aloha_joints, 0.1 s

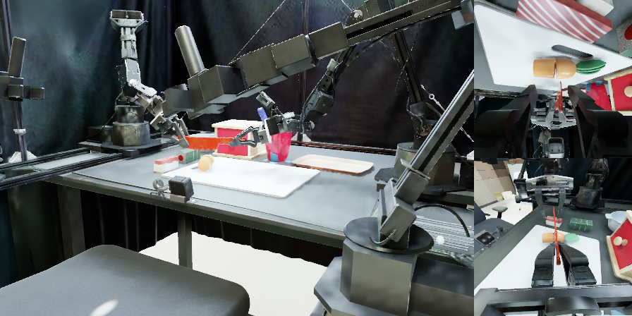R joints -8 22 40 -41 -53 19, -47 26 86, -41 88 -26, 91 42 -2, 4. L joints -43 -2 48 -110 -49 58, -110 141 83, 30 -68 -67, 91 42 -2, 39. Camera -985 -524 287, 85 48 -22, 50 -87 0
[-0.759, -0.030, 0.835, -1.921, -0.847, 1.018, 0.61, -0.148, 0.383, 0.705, -0.710, -0.932, 0.331, 0.07]

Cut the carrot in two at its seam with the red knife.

[-0.753, -0.014, 0.851, -1.906, -0.842, 1.001, 0.60, -0.141, 0.388, 0.722, -0.697, -0.939, 0.323, 0.00]
